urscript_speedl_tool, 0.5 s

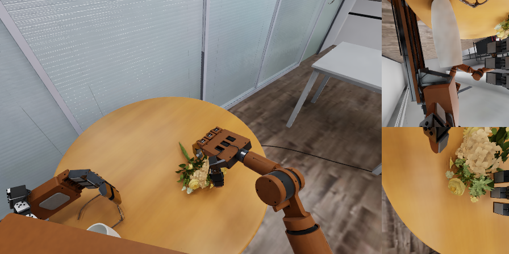R 95 636 375, 25 91 -34, -28 -27 -92, 114, tips -127 -32 146, -227 -162 107, -203 -194 108, -176 -220 93. L -342 508 159, 50 -5 -86, 70 60 37, 115, tips -131 42 141, -209 171 110, -183 201 109, -153 225 98. Base. Head 11 46. Camera 738, -1 71 71, 100 2 0

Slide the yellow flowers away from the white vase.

speedl(in_tool([0.066, -0.009, -0.130, -0.01, 0.01, 0.00]), a=5) # right
rq_move(0) # right
set_thumb([0.000, 0.000, 0.000]) # right
set_index([0.000, 0.000, 0.000]) # right
set_middle([0.000, 0.000, 0.000]) # right
set_ring([0.000, 0.000, 0.000]) # right
speedl(in_tool([0.000, 0.000, 0.000, 0.00, 0.00, 0.00]), a=5) # left
rq_move(15) # left
set_thumb([0.000, 0.000, 0.000]) # left
set_index([0.000, 0.000, 0.000]) # left
set_middle([0.000, 0.000, 0.000]) # left
set_ring([0.000, 0.000, 0.000]) # left
set_base([0.000, 0.000, 0.000])
set_head([0.00, 0.00])
